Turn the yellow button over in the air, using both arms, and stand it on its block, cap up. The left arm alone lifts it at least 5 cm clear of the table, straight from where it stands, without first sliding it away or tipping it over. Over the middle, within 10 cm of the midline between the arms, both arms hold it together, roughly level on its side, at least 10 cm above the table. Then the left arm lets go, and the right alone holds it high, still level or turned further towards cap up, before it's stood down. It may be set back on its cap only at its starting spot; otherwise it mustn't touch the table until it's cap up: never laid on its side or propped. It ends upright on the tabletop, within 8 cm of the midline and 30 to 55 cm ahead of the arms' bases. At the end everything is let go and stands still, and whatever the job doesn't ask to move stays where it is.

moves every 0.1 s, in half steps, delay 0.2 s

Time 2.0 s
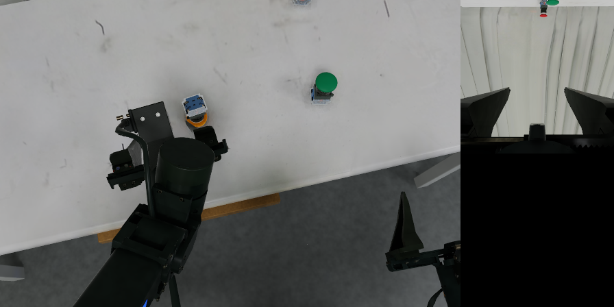C572 R567642284483502598402501483084 L475662313480560577404504472076

L523528526481500495500
L526530537479498495500
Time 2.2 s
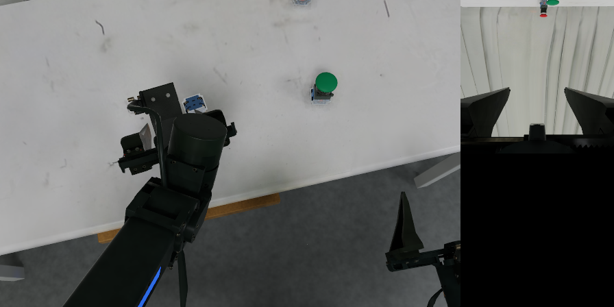C572 R567642284483502598402501483084 L478665317481565573404504471076

L528536539475498494500
L521540532473498494500
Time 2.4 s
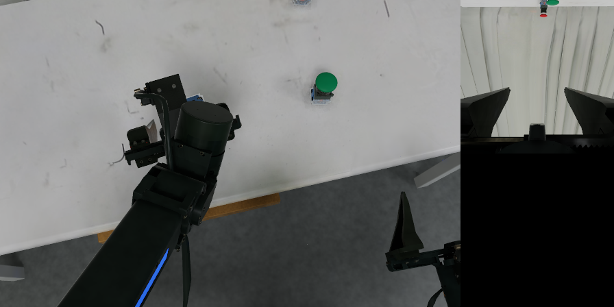C572 R567642284483502598402501483084 L481666321481570569405504470076

L511528515481498495500
L507526512480498497500
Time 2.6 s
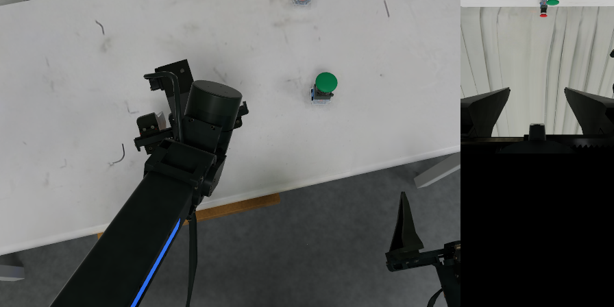C572 R567642284483502598402501483084 L483669325483575564405504470076

L510526517478498497500
L506526510482498496500
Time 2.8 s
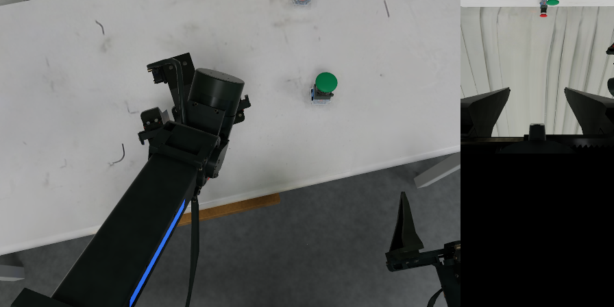C572 R567642284483502598402501483084 L484670326483579560405503469076

L503528503480498497500
L504524507480498497500
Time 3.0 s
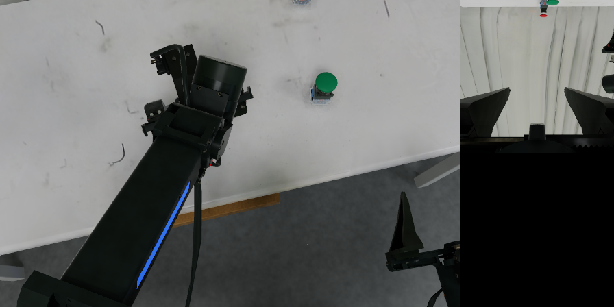C572 R567642284483502598402501483084 L484672327484582555405503468076

L504524507482498496500
L501526502480498497500
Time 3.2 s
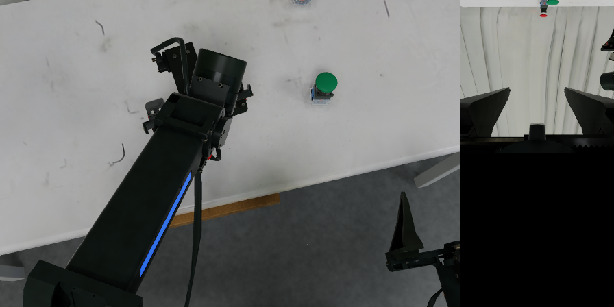C572 R567642284483502598402501483084 L485673328485585551406503467076

L501526502478498497500
L500524500480500497500
